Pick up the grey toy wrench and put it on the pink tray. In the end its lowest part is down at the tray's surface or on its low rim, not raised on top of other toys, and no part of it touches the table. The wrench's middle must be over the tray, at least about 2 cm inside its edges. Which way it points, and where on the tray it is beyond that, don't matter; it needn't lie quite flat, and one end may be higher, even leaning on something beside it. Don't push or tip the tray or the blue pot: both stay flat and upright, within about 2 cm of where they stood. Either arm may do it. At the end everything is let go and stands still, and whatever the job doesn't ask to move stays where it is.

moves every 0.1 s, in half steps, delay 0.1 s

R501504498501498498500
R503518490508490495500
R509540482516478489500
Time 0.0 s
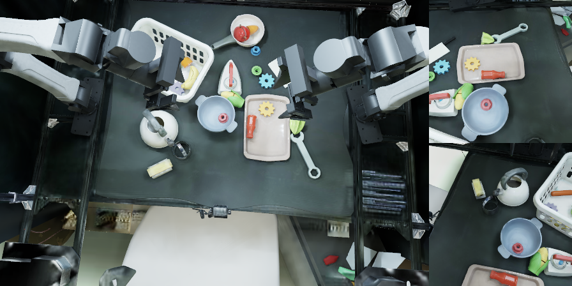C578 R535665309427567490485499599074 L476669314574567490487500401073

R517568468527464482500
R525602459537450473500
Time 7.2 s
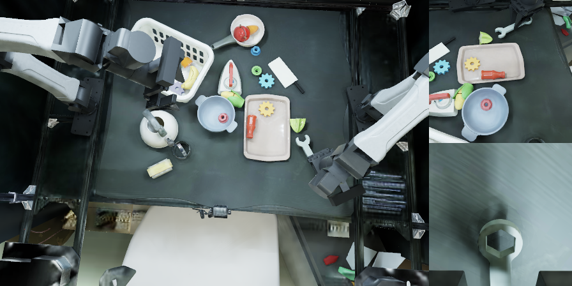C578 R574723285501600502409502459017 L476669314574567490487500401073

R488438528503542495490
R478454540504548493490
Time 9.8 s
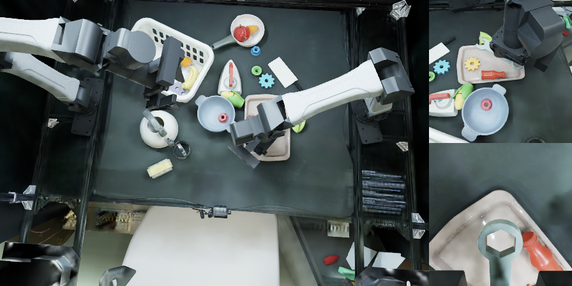C578 R539717305502600501426501567017 L476669314574567490487500401073

R500532507
R505528508
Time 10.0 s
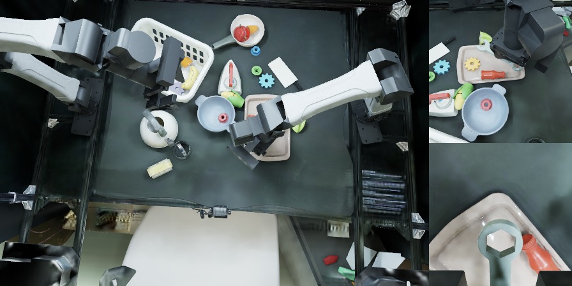C578 R539717305502600501426501567017 L476669314574567490487500401073

R505528508500502496490
R505528508500502496490
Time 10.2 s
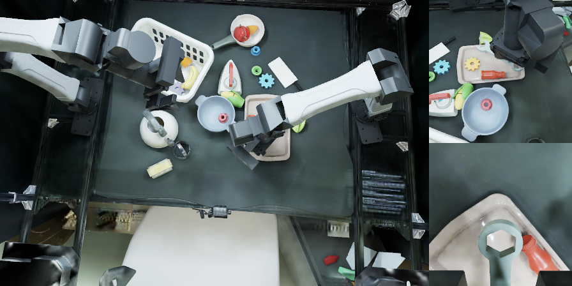C578 R539718305502600501426500567017 L476669314574567490487500401073

R505526508501502494490
R503520507
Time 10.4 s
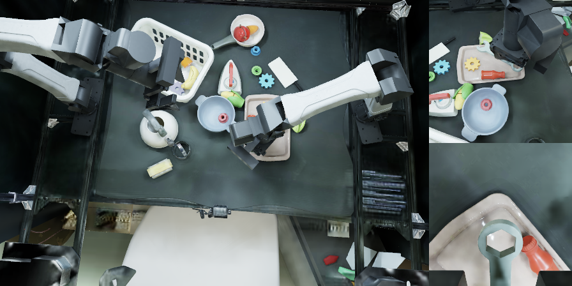C578 R539719305502600501426501567017 L476669314574567490487500401073

R501514505
R501504503
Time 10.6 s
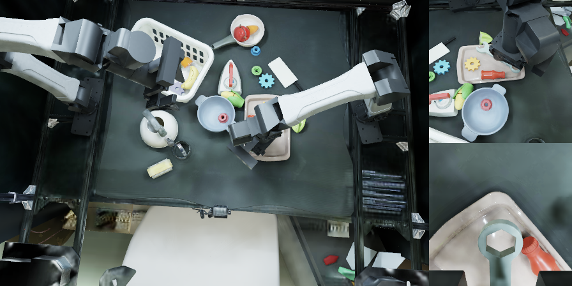C578 R539721305504600502426502567017 L476669314574567490487500401073

hold
hold
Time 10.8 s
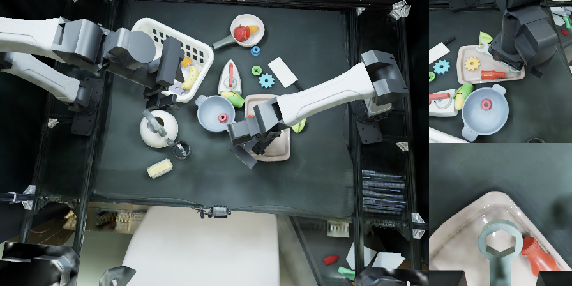C578 R539721306504600502426502568017 L476669314574567490487500401073

hold
R501504498
R504510498
R505516499
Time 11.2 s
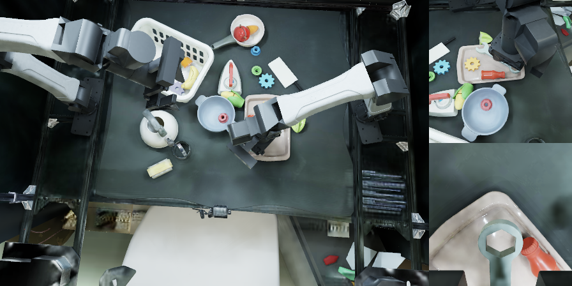C578 R539721306504600502426502568017 L476669314574567490487500401073

R505518499497500501490
R502516497
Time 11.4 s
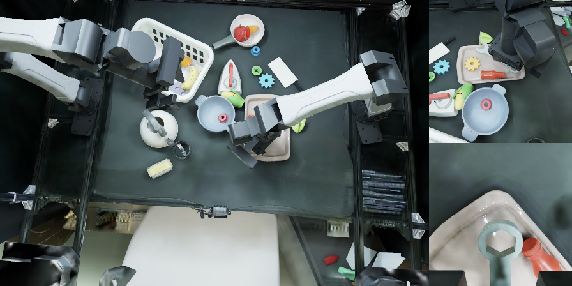C578 R540723306505600502426502568017 L476669314574567490487500401073

R500516496
R499514495
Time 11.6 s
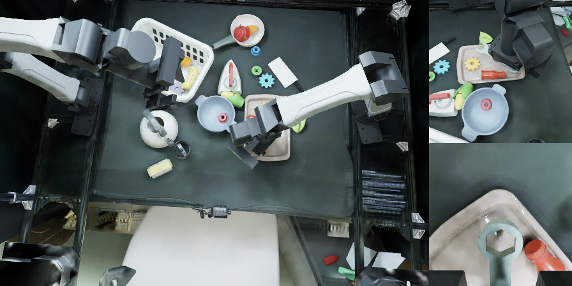C578 R541724306505600501426503568017 L476669314574567490487500401073

R499512497
R498512496
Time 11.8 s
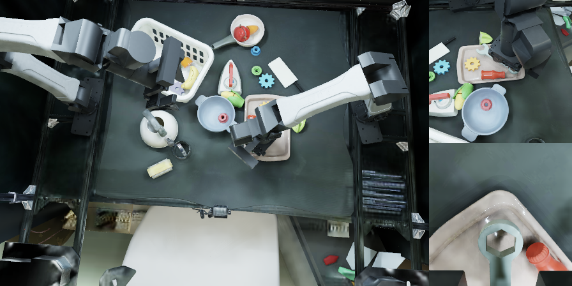C578 R541726306505600501426503568017 L476669314574567490487500401073

R498514496
R498516496
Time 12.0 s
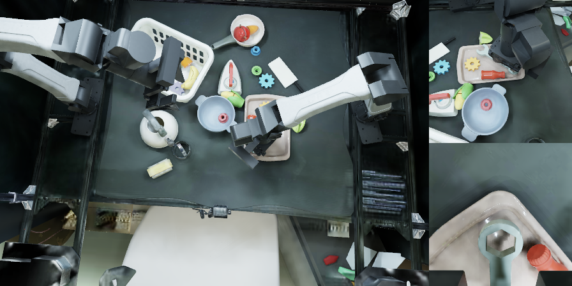C578 R541727306505600501426503568017 L476669314574567490487500401073

R499520497
R499522497
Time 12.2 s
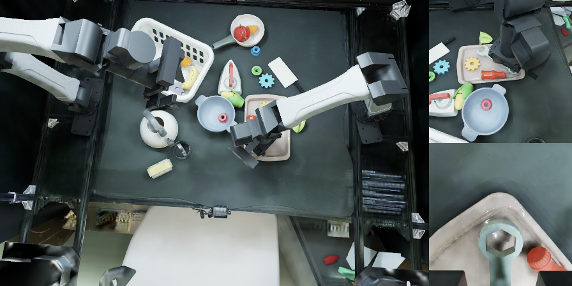C578 R541728306504600500426503568017 L476669314574567490487500401073

R499518497
R499512497
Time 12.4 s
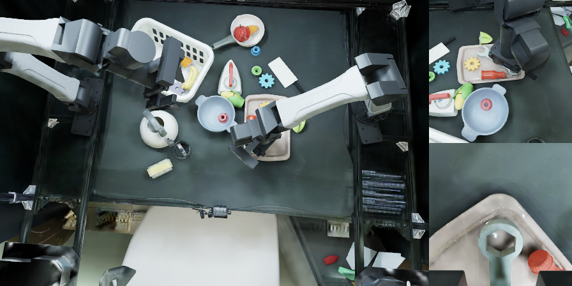C578 R541729306504600500426503568017 L476669314574567490487500401073

R499506497
R499504497
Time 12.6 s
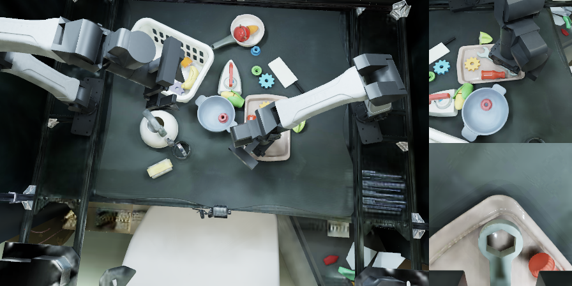C578 R541730306504600500426503568017 L476669314574567490487500401073

hold
hold
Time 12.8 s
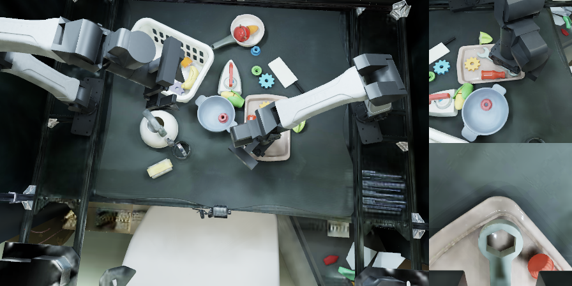C578 R541730306503600500426502568017 L476669314574567490487500401073

hold
hold
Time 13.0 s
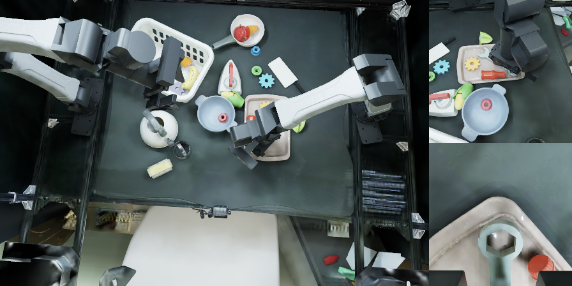C578 R541730306504600500427502568017 L476669314574567490487500401073

R500498500500500500519
R500498500500500500519
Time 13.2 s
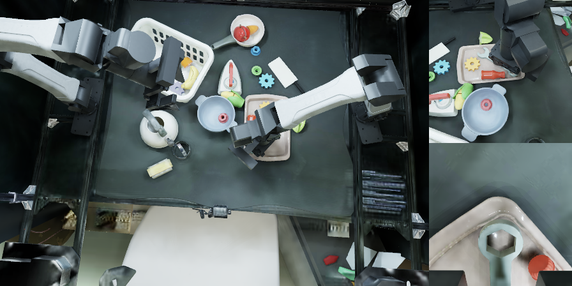C578 R541730306504600500427503568017 L476669314574567490487500401073

R500492500500500500519
R500486500
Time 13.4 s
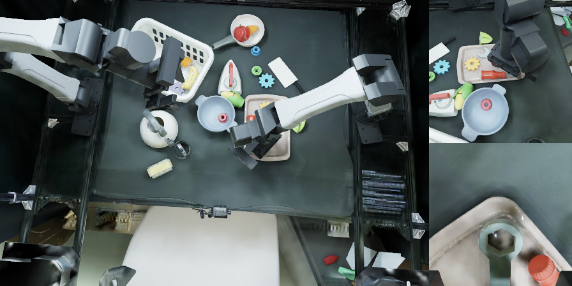C578 R541730306504600500427503568036 L476669314574567490487500401073

R503464499
R504442500
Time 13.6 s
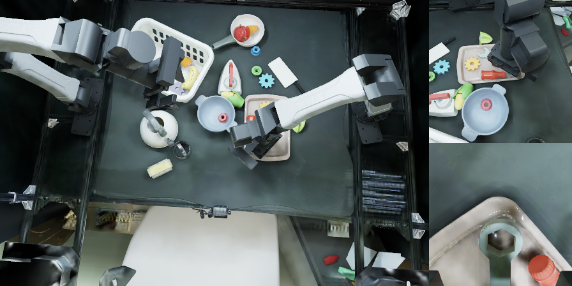C578 R541730306504600500427503568036 L476669314574567490487500401073

R514416504
R523394505
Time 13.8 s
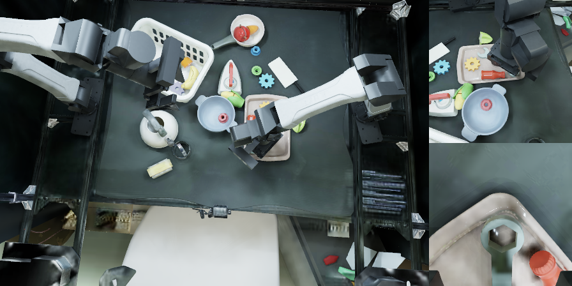C578 R542728306506600501427504568036 L476669314574567490487500401073

R537390508
R546396509
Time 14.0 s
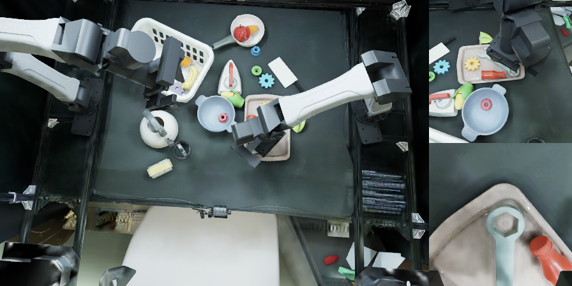C578 R543723306505600501427503568036 L476669314574567490487500401073

R541424509
R535448507
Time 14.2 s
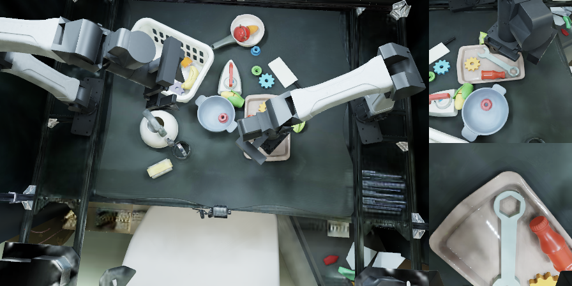C578 R546715307503600500427502568036 L476669314574567490487500401073

R527470505
R520480502
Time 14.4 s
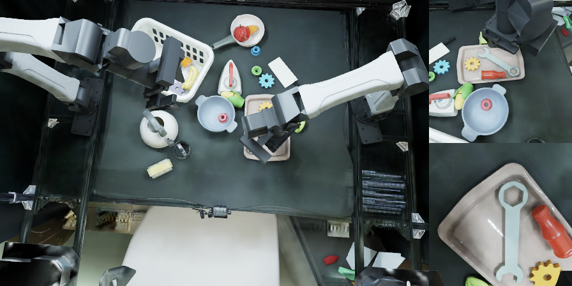C578 R548712307504600500427502568036 L476669314574567490487500401073

R513482501
R509482501
